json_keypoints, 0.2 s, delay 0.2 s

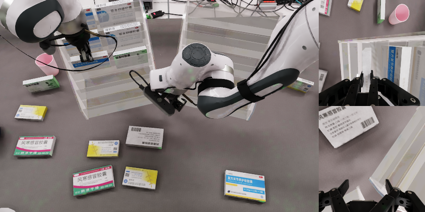R 451 16 54, 22 27 -94, 58 74 35, 88. L 525 264 228, 20 4 -98, 94 26 21, 19. Camera -23 2 799, 52 3 -86, 0 -100 -4
{"right": {"points": [424.3, -15.8, 167.1, 419.3, -23.8, 35.8, 482.0, 56.2, 73.2]}, "left": {"points": [500.5, 258.7, 345.1, 543.2, 268.8, 231.7, 506.7, 258.9, 223.7]}}

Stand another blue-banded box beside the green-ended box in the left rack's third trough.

{"right": {"points": [424.3, -14.6, 157.7, 417.3, -23.1, 26.5, 480.6, 57.2, 62.8]}, "left": {"points": [499.3, 259.3, 345.0, 541.5, 269.8, 231.4, 504.8, 259.8, 223.5]}}
